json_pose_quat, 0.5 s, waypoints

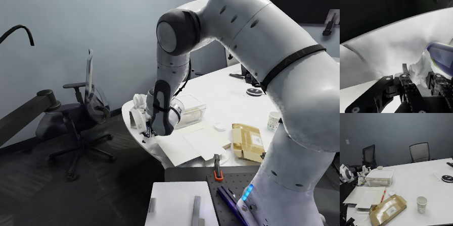R 534 359 57, 35 13 -93, 87 32 38, 28. Camera -267 304 670, 86 -5 -51, -6 -100 0
{"arm": {"position": [0.534, 0.359, 0.057], "rotation": [0.109, 0.561, 0.805, 0.159], "gripper": 0.028}}

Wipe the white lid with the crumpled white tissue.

{"arm": {"position": [0.533, 0.358, 0.058], "rotation": [0.110, 0.559, 0.807, 0.157], "gripper": 0.000}}
